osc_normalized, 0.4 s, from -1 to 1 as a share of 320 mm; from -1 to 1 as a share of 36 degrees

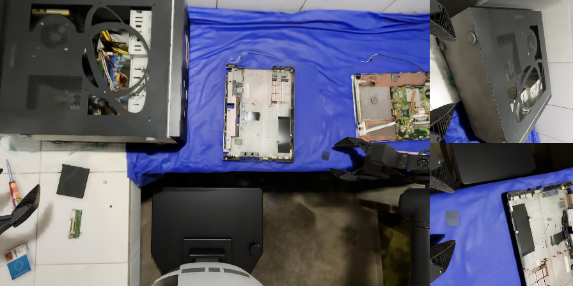R 325 -410 49, 13 48 -87, 97 -26 0, 74. L 270 444 239, 77 -31 -56, -38 -92 0, 92. Camera 301 -1 843, 8 -3 -100, 1 -100 3

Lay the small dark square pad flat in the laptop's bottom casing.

[0.005, -0.001, -0.036, 0.001, -0.004, 0.013, -0.11, 0.000, 0.000, 0.000, 0.000, 0.000, 0.000, -1.00]
